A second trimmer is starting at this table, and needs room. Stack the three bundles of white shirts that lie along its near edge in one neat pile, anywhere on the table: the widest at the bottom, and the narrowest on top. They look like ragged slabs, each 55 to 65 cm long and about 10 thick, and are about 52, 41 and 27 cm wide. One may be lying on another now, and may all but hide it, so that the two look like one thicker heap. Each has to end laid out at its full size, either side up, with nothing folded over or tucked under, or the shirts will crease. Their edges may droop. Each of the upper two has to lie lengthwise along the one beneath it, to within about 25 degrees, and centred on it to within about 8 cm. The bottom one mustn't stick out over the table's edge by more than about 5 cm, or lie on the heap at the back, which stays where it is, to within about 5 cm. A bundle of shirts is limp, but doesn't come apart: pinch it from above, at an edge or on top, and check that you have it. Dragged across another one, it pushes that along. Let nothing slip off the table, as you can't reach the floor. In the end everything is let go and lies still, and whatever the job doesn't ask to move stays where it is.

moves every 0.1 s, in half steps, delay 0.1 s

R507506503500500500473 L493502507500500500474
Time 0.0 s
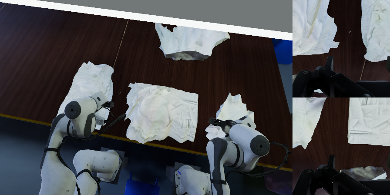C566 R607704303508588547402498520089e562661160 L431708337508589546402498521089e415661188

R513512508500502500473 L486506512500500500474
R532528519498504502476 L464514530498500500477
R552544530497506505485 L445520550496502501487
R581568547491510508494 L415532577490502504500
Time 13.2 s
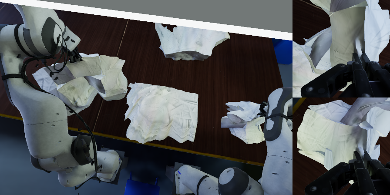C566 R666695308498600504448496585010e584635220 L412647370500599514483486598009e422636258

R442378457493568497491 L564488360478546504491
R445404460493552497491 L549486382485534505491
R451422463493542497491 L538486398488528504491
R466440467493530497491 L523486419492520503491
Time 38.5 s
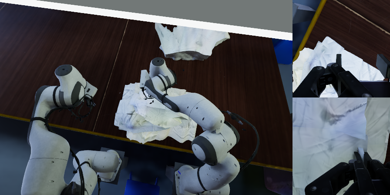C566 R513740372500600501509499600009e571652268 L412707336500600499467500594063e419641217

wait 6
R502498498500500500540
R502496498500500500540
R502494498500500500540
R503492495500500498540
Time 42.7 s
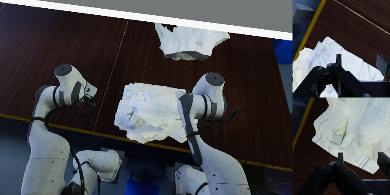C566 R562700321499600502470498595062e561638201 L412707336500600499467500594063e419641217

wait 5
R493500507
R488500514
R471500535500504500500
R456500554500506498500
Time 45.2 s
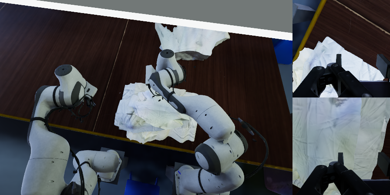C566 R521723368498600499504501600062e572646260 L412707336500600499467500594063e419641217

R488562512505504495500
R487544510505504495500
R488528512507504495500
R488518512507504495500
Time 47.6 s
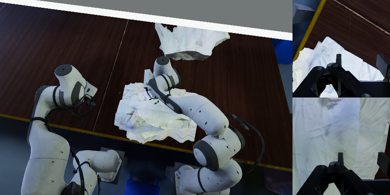C566 R520735370500600502507498600062e571648263 L412707337500600500467500595063e419641217

R502522498
R502520498
R502520498
R502520498
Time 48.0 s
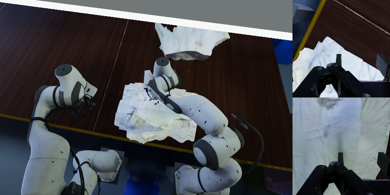C566 R520738370500600501507499600062e572649264 L412707336500600500467500595063e419641217

R501518496
R501520496
R501520496
R501520496
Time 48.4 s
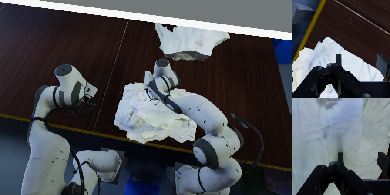C566 R520741370500600501507499600062e572649264 L412707336500600500467500595063e419641217

R502520498
R501524496
R501526496
R501528496
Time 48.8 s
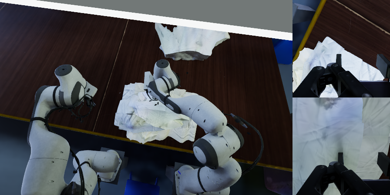C566 R520742370500600502507498600062e572649264 L412707336500600500467500595063e419641217

R500500500
R500500500
hold
hold
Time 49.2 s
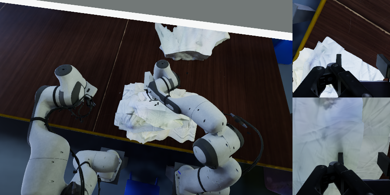C566 R520742370500600502507498600062e572649265 L412707336500600500467500595063e419641217

R500504500500500500460
R500510500500500500460
R500510500500500500460
R500510500500500500460
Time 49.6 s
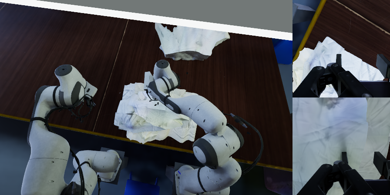C566 R520742370500600502507498600046e572649265 L412707336500600500467500595063e419641217

R498510498500500500460
R498508498500500500467
R500508498500500500477
R499510494498500500486
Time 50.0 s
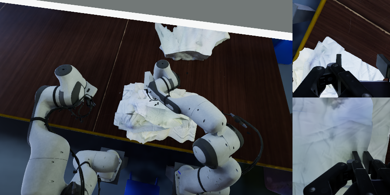C566 R520742371500600503507497600010e572649265 L412707336500600500467500595063e419641217

R501510492498500500490
R501508492498500500490
R501508492498500500490
R501508492
R501508494
R502498489
R504490485
R510462474
R514434463
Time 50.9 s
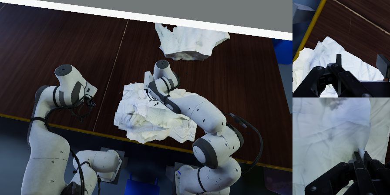C566 R520742371500600503507497600010e571649264 L412707337500600500467500595063e419641217

R525392443
R535356427
R549328405
R560318387
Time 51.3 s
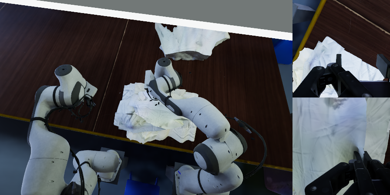C566 R522731366500600502509498600009e571645257 L412707337500600500467500595063e419641217

R570318373
R575326366
R581332363500496500491
R581336365
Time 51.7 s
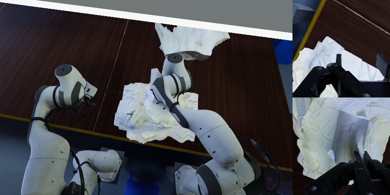C566 R532704349500600501509499600009e568637235 L412707337500600500467500595063e419641217

R582336371
R581338375
R590344384 L509502503
R599346390501494504491 L517502507
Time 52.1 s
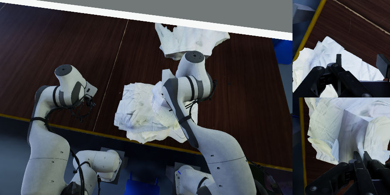C566 R544684334501600501510499599009e566635219 L412707337500600500467500595063e419641217

R620362403501494504491 L544504519500502500500
R636380415501494504491 L566508530
R655408430501494504491 L601512546498506500500
R666428440501494504491 L628516560498508500500
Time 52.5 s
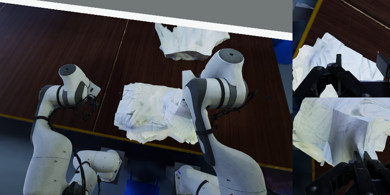C566 R564666321501600501510499599009e566636209 L418707338501600501470499595063e420640219

R678448446500494502491 L654518572496510501500
R682458450500494500491 L668516584496512503500
R682466450500494498491 L675516591496514503500
R680470450500494498491 L680516594496514503500
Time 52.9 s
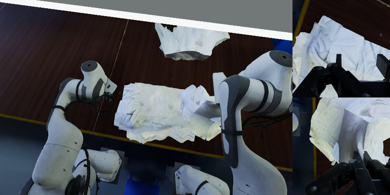C566 R596661313499600502511498599009e568636207 L444710348500600502479498598063e422637230

R681474452500494498491 L680516596494516501500
R681476456498494498491 L682516596494516501500
R672478463500492498491 L682514597494518501500
R665478471500492498491 L685516599496518501500
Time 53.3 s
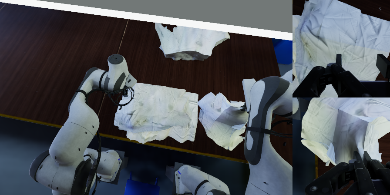C566 R621662306499600501512499599009e571636209 L467713358500600501488499599063e426635245

R644476478500492498491 L687516601496518501500
R631474482502494498491 L687516601496518501500
R608472488501494496491 L687518603496518503500
R590472491501494496491 L685522603497516505500
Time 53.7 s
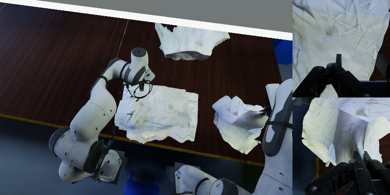C566 R644663301498600501511500599009e577635215 L498716371503600501502499600063e437639267

R564470493501494496491 L679534600497516507500
R548468496501494496491 L672544597497514509500
R530468497503494495491 L650564587497510509500
R518468497503494495491 L631580580497508509500
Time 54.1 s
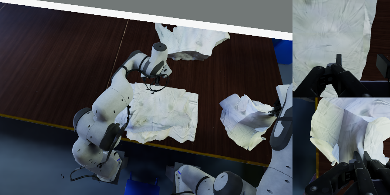C566 R651663301498600500511500599009e580635218 L521720381504600500511499599063e447647283

R512468496503494495491 L591600562497506509500
R510468496503494495491 L561612549499504508500
R510470496501494496491 L532614533501500508500
R510470496502494498491 L518610525503500508500
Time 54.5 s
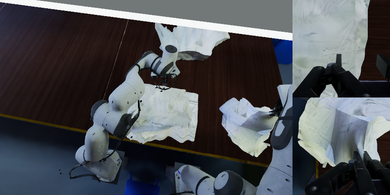C566 R652663301499600501511500599009e580635219 L535736387503600498516502599063e457659296

R507474495502494498491 L509594517505498505500
R503484495 L504580510505498505500
R497492496 L501558506505498505500
R494498499 L497538505505498507500
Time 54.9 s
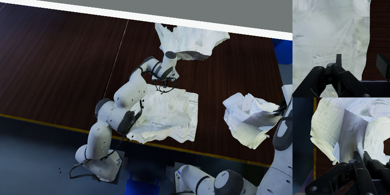C566 R654659300500600502508498600009e580635219 L537752389503600497517502599063e459664300

R496502501 L495520505505498507500
L495510505505498507500
L495504505505498507500
L495504505505498507500
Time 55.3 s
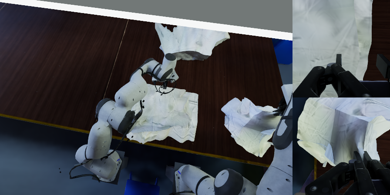C566 R654659300500600501508499600009e581635220 L537754389503600497517502599063e460665301

L495504505505498507500
L498504502503498506500
hold
hold
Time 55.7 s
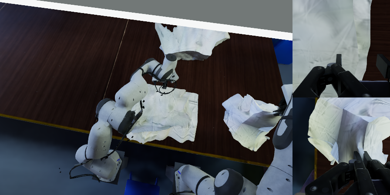C566 R654659300500600501508499600009e581635220 L536754390501600499516501599063e460665301

hold
hold
hold
hold
